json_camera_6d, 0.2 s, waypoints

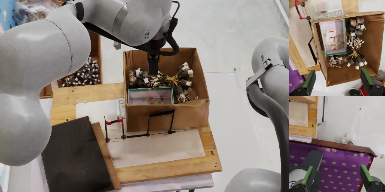R 385 38 991, -3 58 82, 95 -24 20, 85. L 29 -104 1089, 2 49 87, 2 -87 49, 85. Camera 1120, 0 -58 -81
{"right": {"position": [0.385, 0.038, 0.991], "rotation": [-0.315, -0.779, 0.542, 0.949, -0.243, 0.202], "gripper": 0.085}, "left": {"position": [0.029, -0.104, 1.089], "rotation": [-1.000, -0.010, 0.028, 0.023, -0.869, 0.494], "gripper": 0.085}}

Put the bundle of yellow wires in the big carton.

{"done": true}
